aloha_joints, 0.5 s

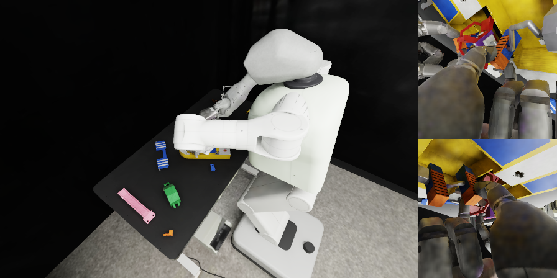R joints 89 -27 -42 71 -94 -38 2, 475 -38 72, 15 40 -90, -79 -49 -36, 18, tips -43 -82 195, -42 -109 196, -24 -79 96, -4 -83 91, 16 -88 80. L joints 98 -25 -50 91 -22 -46 -17, 458 63 74, 11 -55 -83, 80 54 -26, 20, tips -42 80 195, -42 108 195, -25 76 100, -5 79 94, 14 83 85. Camera -22 656 935, 36 -57 -74, -84 -54 0
[1.717, -0.438, -0.874, 1.589, -0.392, -0.805, -0.301, 0.21, -0.042, 0.080, 0.195, -0.042, 0.108, 0.195, -0.025, 0.076, 0.100, -0.005, 0.079, 0.094, 0.014, 0.083, 0.085, 1.561, -0.476, -0.740, 1.236, -1.637, -0.671, 0.040, 0.19, -0.043, -0.082, 0.195, -0.042, -0.109, 0.196, -0.024, -0.079, 0.096, -0.004, -0.083, 0.091, 0.016, -0.088, 0.080]

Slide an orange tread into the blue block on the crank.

[1.731, -0.451, -0.877, 1.607, -0.390, -0.797, -0.303, 0.39, -0.046, 0.073, 0.198, -0.044, 0.115, 0.197, -0.025, 0.076, 0.100, -0.005, 0.079, 0.094, 0.014, 0.083, 0.085, 1.561, -0.476, -0.740, 1.236, -1.637, -0.671, 0.039, 0.07, -0.043, -0.082, 0.195, -0.042, -0.109, 0.196, -0.024, -0.079, 0.096, -0.004, -0.083, 0.091, 0.016, -0.088, 0.080]
